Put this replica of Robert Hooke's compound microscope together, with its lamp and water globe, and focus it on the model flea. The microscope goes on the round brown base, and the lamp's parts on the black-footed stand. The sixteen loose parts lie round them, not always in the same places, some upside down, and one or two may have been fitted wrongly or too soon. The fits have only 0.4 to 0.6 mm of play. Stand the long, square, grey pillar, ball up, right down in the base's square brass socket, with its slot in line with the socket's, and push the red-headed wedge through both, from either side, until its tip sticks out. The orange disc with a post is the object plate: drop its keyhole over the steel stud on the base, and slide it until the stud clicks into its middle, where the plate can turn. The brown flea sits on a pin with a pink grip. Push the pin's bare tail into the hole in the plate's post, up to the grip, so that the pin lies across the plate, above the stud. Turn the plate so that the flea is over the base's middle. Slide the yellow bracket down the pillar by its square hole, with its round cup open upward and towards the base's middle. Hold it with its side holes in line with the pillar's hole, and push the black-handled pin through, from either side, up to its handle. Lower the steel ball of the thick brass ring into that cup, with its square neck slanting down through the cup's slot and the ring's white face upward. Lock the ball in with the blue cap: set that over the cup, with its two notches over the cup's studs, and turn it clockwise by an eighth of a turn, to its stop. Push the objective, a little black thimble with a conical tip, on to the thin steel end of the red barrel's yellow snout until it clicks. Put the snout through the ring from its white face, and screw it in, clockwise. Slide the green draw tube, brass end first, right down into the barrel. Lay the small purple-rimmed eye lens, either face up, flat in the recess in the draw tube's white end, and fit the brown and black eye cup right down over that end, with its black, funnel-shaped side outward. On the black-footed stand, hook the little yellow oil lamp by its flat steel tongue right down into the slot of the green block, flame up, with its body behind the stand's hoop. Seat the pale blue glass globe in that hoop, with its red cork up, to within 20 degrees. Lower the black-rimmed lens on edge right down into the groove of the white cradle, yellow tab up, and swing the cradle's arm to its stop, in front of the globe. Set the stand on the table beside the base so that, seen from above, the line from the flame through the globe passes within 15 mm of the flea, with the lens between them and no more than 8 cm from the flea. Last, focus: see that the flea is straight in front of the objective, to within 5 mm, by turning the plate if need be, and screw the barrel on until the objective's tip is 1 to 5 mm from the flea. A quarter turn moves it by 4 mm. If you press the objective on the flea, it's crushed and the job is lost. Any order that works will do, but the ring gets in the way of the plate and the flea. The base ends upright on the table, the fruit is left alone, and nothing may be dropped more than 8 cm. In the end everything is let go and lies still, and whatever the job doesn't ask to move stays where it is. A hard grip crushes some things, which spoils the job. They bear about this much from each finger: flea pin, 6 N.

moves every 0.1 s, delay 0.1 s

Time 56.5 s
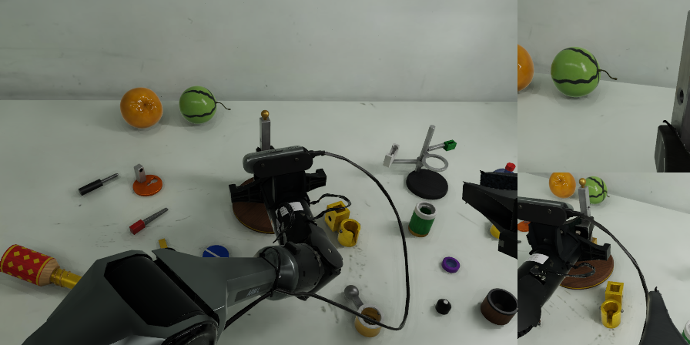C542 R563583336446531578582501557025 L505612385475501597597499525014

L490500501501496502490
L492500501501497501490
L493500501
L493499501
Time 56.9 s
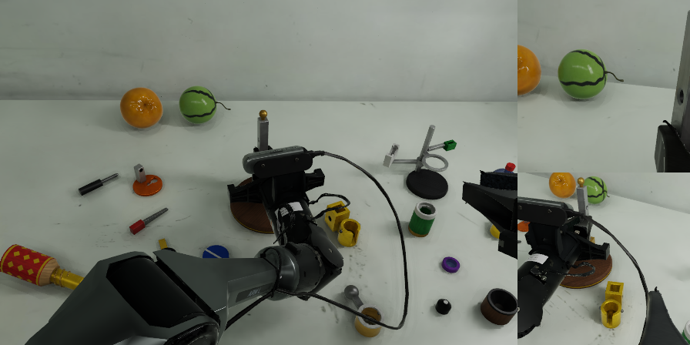C542 R563583336446531578582501557025 L504612385473500596596500527014

L493499501
L494499501
L494499501
L495499500
L496499500
L496499500
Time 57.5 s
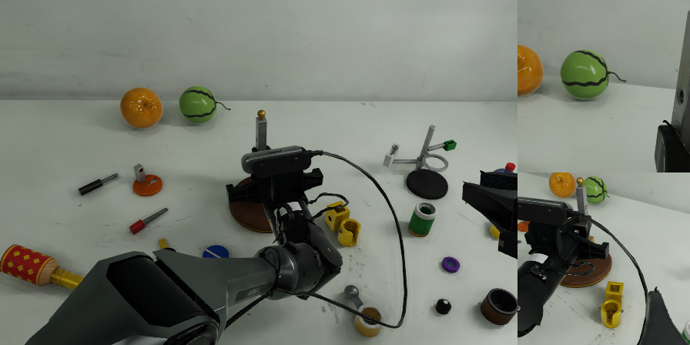C542 R563583336446531578582501557025 L503612385473500596596500527014

L497499500
L497499499
L498498499
L498499499
L498499499
L498499499
L498498499
L498498499
L498499499
L498499499
L499499499501500501518
L500499499500500501518
L502499499500500501516
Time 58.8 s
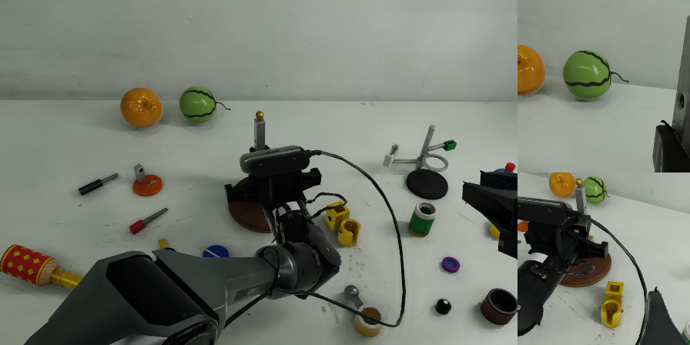C542 R563583336446531578582501557025 L500612386470500596596501530029

L511499497
L515499493496505499500
L517498489493506497500
L520497481486509496500
